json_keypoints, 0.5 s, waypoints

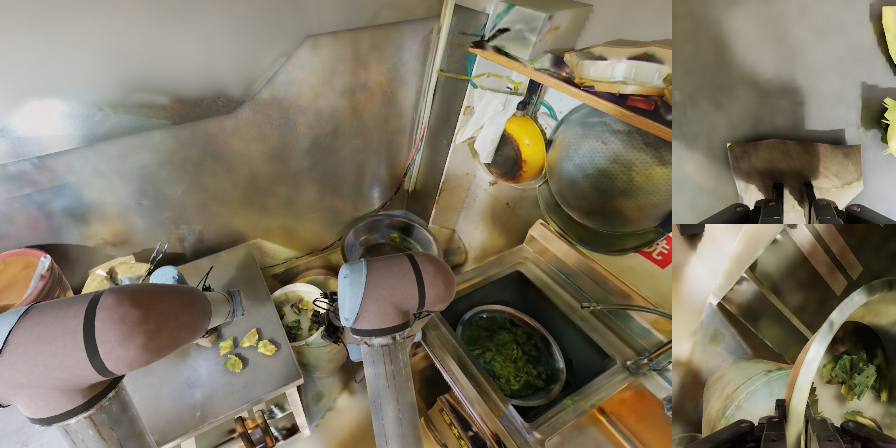R 501 116 -104, 17 41 -90, 35 83 44, 14. L 423 495 18, 0 0 -100, -86 -51 -1, 18. Camera -50 37 1018, 70 2 -72, 2 -100 -1
{"right": {"points": [480.6, 67.0, 3.3, 495.0, 101.9, -111.9, 506.9, 129.9, -96.9]}, "left": {"points": [422.6, 494.5, 137.7, 406.9, 485.3, 17.6, 439.2, 504.6, 17.8]}}

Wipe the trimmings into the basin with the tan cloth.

{"right": {"points": [480.6, 66.9, 3.0, 497.6, 107.6, -109.0, 504.6, 124.1, -100.2]}, "left": {"points": [416.6, 504.5, 135.7, 400.7, 495.4, 15.7, 433.0, 514.3, 15.8]}}
